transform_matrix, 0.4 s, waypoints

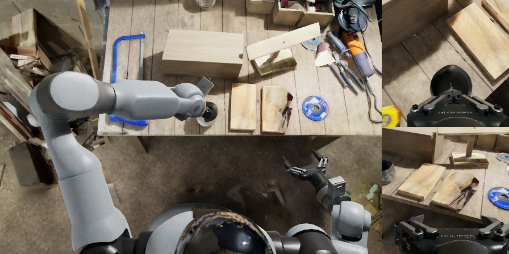R 306 -337 115, 78 22 -58, 28 -96 2, 102. L 474 -17 84, 24 -24 -94, -64 -76 3, 2. Camera 67 42 1169, 30 0 -95, 0 -100 0
right matrix: 0.552 0.284 0.784 0.306 0.183 -0.959 0.219 -0.337 0.813 0.022 -0.581 0.115; gripper: 0.102
left matrix: 0.726 -0.643 0.243 0.474 -0.597 -0.765 -0.241 -0.017 0.341 0.030 -0.940 0.084; gripper: 0.002

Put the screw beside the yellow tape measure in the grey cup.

left matrix: 0.727 -0.642 0.244 0.488 -0.596 -0.766 -0.241 -0.030 0.342 0.030 -0.939 0.036; gripper: 0.001
